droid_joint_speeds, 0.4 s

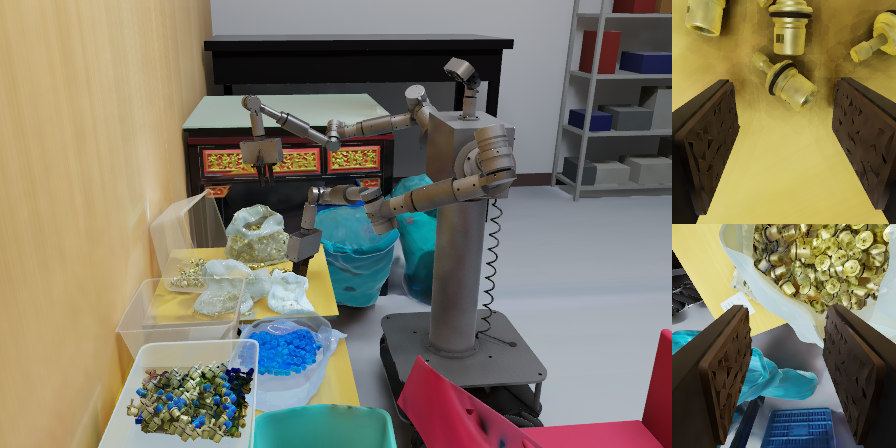R joints 157 -67 -92 -53 46 125 -50, 587 -381 285, -12 6 -99, 90 -41 -13, 32. L joints 9 117 -20 -36 -62 72 -40, 487 -81 33, 18 3 -98, -56 -82 -13, 43. Camera 552 1775 902, -10 -93 -34, -99 10 0

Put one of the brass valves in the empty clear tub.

[0.00, 0.00, 0.00, 0.00, 0.00, 0.00, 0.00, 0.61, 0.00, 0.06, 0.01, 0.11, -0.01, -0.05, 0.04, 0.48]
